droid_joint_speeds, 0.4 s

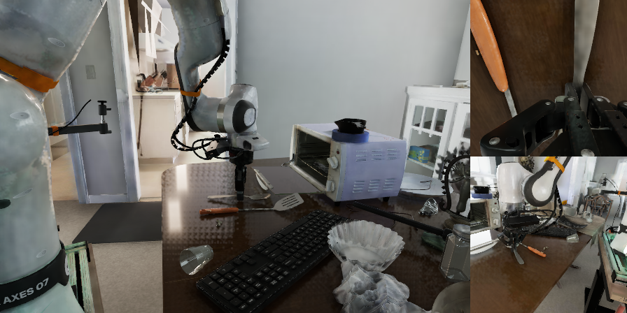R joints 13 32 14 -116 -14 148 71, 530 274 19, 0 2 -100, 58 81 1, 11. Camera 93 -439 394, 49 83 -28, 86 -50 1

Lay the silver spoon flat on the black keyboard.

[-0.30, -0.60, 0.12, -0.36, 0.24, -0.23, -0.79, 1.00]
